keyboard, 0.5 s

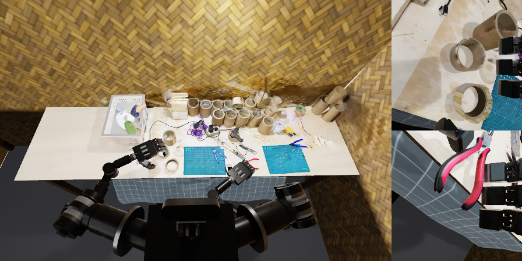R 312 1344 460, 0 100 0, -100 0 0, 32, tips -109 -64 132, -106 -108 128, -81 -125 126, -55 -140 122. L -233 1227 495, 0 100 0, 38 0 92, 80, tips -109 51 140, -134 144 137, -109 163 137, -84 183 129. Camera 1378, 2 86 51, 100 -2 0

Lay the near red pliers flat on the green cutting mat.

R> a1 r5 x1 L> x1
